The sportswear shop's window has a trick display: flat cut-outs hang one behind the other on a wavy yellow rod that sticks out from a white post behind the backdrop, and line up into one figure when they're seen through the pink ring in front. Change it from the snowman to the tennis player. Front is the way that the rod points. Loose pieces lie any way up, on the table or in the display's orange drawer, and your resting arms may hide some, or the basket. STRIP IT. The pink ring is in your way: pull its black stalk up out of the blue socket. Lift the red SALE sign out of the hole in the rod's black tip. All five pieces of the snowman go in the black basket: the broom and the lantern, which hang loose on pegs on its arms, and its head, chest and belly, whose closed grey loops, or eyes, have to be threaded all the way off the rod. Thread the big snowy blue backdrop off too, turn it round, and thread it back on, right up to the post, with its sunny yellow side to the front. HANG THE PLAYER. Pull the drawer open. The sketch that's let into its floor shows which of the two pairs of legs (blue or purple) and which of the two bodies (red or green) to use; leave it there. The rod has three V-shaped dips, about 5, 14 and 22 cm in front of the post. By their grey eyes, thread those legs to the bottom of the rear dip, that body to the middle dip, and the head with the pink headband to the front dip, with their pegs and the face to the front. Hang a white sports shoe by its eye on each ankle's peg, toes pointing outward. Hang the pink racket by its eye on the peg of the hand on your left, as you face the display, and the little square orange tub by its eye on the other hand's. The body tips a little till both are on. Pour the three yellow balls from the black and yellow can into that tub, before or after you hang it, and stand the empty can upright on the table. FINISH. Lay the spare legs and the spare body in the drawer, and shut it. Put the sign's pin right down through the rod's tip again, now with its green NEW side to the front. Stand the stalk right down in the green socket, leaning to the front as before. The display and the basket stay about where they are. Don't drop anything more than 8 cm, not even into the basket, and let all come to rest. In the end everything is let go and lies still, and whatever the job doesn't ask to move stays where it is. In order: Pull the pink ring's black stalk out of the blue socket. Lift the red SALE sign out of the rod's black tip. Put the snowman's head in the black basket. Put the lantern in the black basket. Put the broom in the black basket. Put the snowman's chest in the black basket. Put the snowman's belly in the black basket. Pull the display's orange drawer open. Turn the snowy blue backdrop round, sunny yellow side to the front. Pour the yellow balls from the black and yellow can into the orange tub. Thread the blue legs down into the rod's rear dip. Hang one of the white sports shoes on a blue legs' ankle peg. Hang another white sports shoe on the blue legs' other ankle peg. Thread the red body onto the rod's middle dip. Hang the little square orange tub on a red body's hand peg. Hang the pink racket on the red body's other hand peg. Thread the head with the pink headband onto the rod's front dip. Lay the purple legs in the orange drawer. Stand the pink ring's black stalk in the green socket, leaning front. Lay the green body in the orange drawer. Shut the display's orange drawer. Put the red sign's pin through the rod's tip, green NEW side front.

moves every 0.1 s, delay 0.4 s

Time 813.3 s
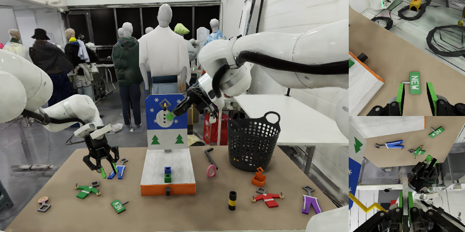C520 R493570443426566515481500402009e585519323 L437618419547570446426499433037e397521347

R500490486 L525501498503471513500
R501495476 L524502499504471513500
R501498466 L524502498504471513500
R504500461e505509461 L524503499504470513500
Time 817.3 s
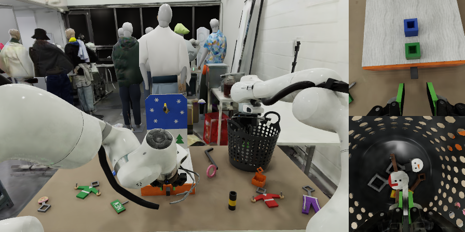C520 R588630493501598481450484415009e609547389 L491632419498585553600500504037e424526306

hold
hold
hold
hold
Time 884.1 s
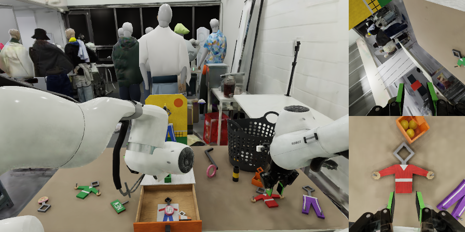C520 R591637415498599515599500516040e617523300 L454600431439532573483584449037e426529300

L527522482493486471500
L528523481492485472500
L529524480490483473500
L530524479489482475500
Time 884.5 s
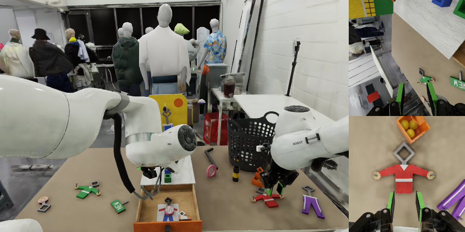C520 R591637415498599515599500516040e618524300 L465608424450559564531580449037e421526302

L530524479487480477500
L531524479487479478500
L534524479486478480500
L534524479485477482500
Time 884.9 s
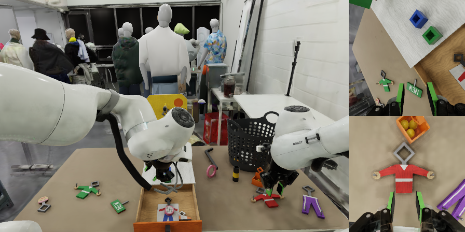C520 R591637415498599515599500516040e618524300 L478617416467582546571554455037e418523308

L533522479485477485500
L532520481485478487500
L524516485489484491500
L516511491493490494500
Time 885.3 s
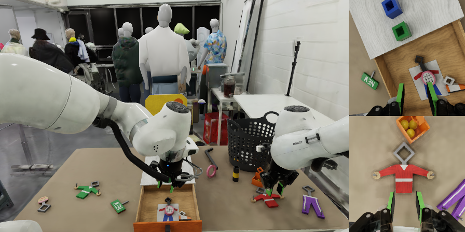C520 R591637415498599515599500516040e618524300 L492626408485596522595520476037e415521321

L505506496497496498500
L502503496
L499502499
L498502499
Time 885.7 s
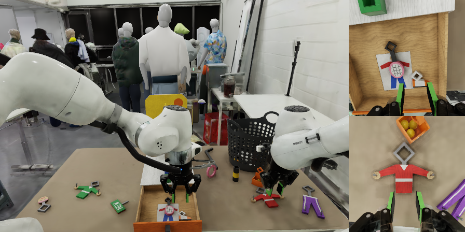C520 R591637415498599515599500516040e618524300 L503632402499600503600501501037e411521338

L498502499
L498502499
hold
hold
hold
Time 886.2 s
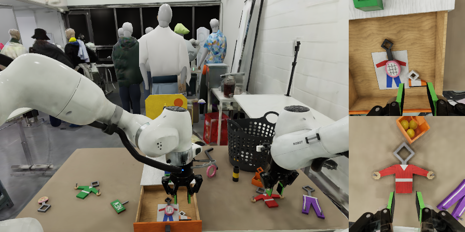C520 R591637415498599515599500516040e618524300 L505633401501600501600499504037e410521341

hold
hold
R499512501500500500514 L500512500
R499523502499500500514 L500523499
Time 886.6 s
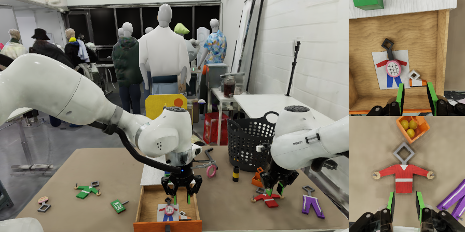C520 R591637415498599515599500516040e618524300 L504634401501600500600499504037e410521341

R499528503500500500512 L501528499
R499523503 L501523501
R500517502 L501516501
R500517501 L502515499
R501510502 L501510501
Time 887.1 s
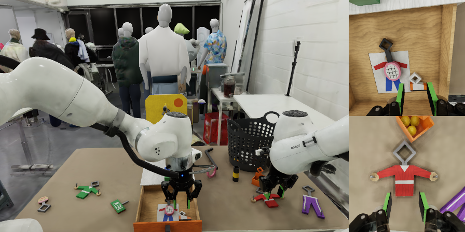C520 R590642415498599514599500516052e616522304 L504640400500600499600500504037e409523348

R500504501 L501503502
L501499501
hold
hold
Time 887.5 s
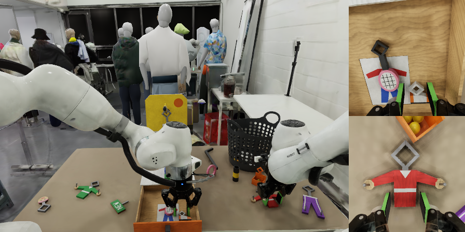C520 R590649415498599515599500516054e614520311 L504646400500600500600500504037e408525355

R501500500500500500460 L500499500500500500463
R501500500500500500460 L500499500500500500463
R500500500500500500460 L500499500500500500466
R500500500500500500460 L500500500500500500474
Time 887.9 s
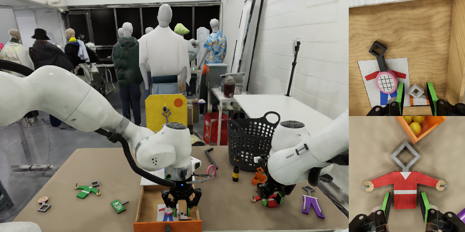C520 R590650416498599515599500516054e614520312 L504647401501600500600499504037e408525356

R500500500500500500462 L500500500500500500474
R500500500500500500462 L500500500500500500474
R500500500500500500462 L500488500
L500476499
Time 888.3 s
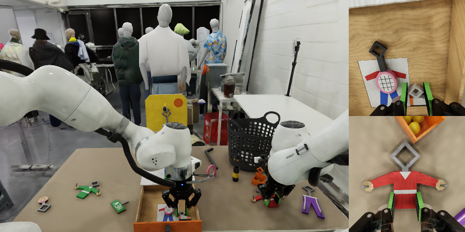C520 R590650416498599515599500516038e614520312 L504647401501600500600499504026e408525356

L499466500
L499466500501501502490
L498476505509502505490
L498483509516503509490e509497476
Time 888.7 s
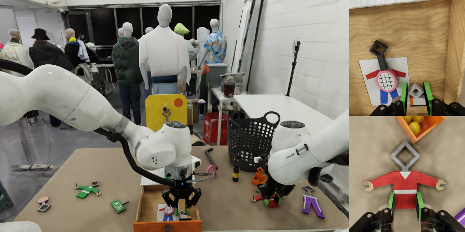C520 R590650416498599515599500516037e614520312 L504645401501600500600499504026e408525353

L497490512521502510490
L497491516521501510490
L495490525522500508490
L497490525522500507490
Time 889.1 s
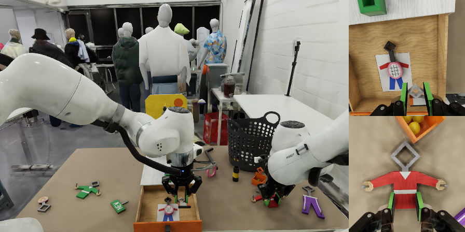C520 R590650416498599515599500516037e614520312 L504633402496600509600504502026e411521341

L496487531525499506490
L495485538526498504490
L495483551529498501490
L494483561530498500490
